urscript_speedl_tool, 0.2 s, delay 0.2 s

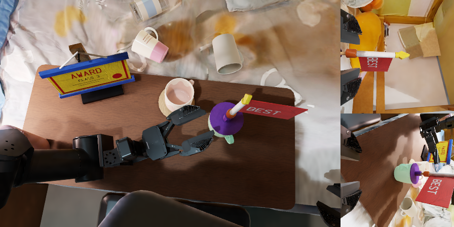R 388 739 -19, -68 48 56, 64 0 77, 38. L 89 686 158, 91 -26 33, 34 0 -94, 44. Camera 925, 0 97 26, 100 0 0

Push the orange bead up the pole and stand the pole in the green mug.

speedl(in_tool([0.000, 0.000, 0.000, 0.00, 0.00, 0.00]), a=5) # right
rq_move(136) # right
speedl(in_tool([0.017, 0.000, -0.022, 0.00, 0.00, 0.00]), a=5) # left
rq_move(120) # left
